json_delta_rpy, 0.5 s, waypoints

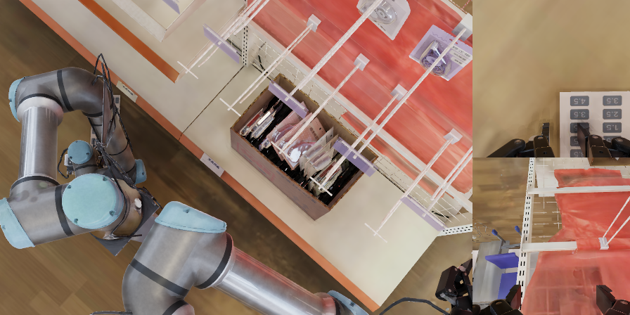R 371 -368 1088, 83 0 -55, 2 100 3, 88. L 39 588 8, 0 1 -100, 76 65 1, 36. Camera 98 -19 2134, 14 12 -98, 66 -75 0

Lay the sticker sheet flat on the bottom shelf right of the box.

{"left": {"position": {"x": 0.4, "y": 0.9, "z": 2.4}, "rotation": {"roll": -0.1, "pitch": 0.0, "yaw": 0.0}, "grip": 0.00}}
